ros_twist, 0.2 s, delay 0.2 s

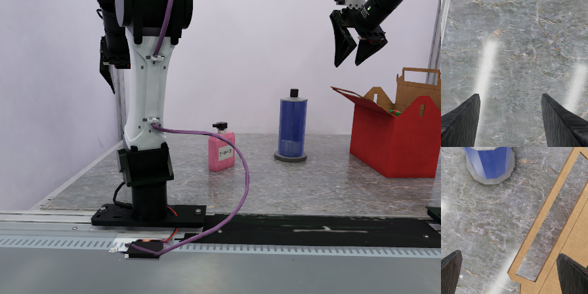R 311 -124 292, 66 37 -66, 51 -86 2, 68. L 259 424 228, 62 16 -77, 25 -97 -1, 43. Camera -551 157 300, 96 4 -26, 4 -100 0

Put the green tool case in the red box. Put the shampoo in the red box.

right_twist: {linear: {x: -0.008, y: 0.110, z: -0.046}, angular: {x: 0.03, y: -0.01, z: 0.12}}
right_gripper: {position: 0.068}
left_twist: {linear: {x: 0.000, y: 0.000, z: 0.000}, angular: {x: 0.00, y: 0.00, z: 0.00}}
left_gripper: {position: 0.044}
